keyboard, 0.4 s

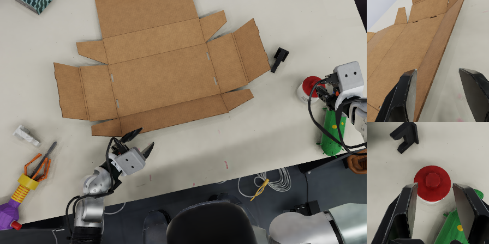R 342 821 324, -18 70 69, 97 -1 25, 36. L -94 872 208, 62 31 72, 57 45 -69, 42. Camera 933, 0 96 27, 100 0 0

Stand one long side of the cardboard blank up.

L> d1 f5 w7 i6 e7 j17 x1
